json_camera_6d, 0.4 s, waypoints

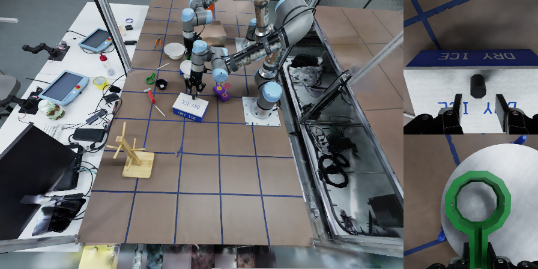R -96 -589 1314, -5 47 88, -36 82 -45, 20. L -53 -273 1144, -14 65 74, 93 34 -12, 42. Camera 1014, 5 -47 -88
{"right": {"position": [-0.096, -0.589, 1.314], "rotation": [0.933, 0.336, -0.129, -0.357, 0.817, -0.452], "gripper": 0.020}, "left": {"position": [-0.053, -0.273, 1.144], "rotation": [0.332, -0.675, 0.658, 0.933, 0.340, -0.122], "gripper": 0.042}}

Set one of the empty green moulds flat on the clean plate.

{"right": {"position": [-0.101, -0.581, 1.330], "rotation": [0.933, 0.337, -0.129, -0.358, 0.817, -0.452], "gripper": 0.000}, "left": {"position": [-0.053, -0.273, 1.145], "rotation": [0.332, -0.675, 0.659, 0.932, 0.340, -0.121], "gripper": 0.042}}
